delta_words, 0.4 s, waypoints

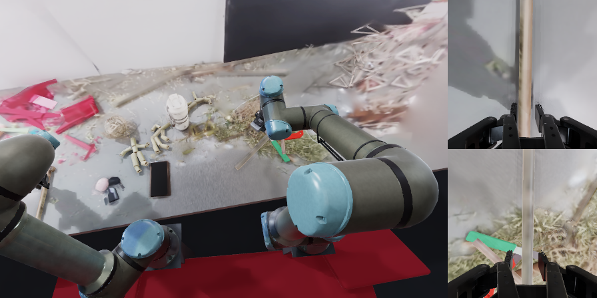R 181 862 569, 12 99 11, -69 0 72, 40. L -796 956 359, 0 100 1, -99 0 -14, 29. Camera 982, -1 87 49, 100 2 0

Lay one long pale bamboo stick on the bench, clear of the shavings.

R left 5 down 2 away 1 cw 1 close 1 L left 1 up 1 near 1 tipaway 0 open 18
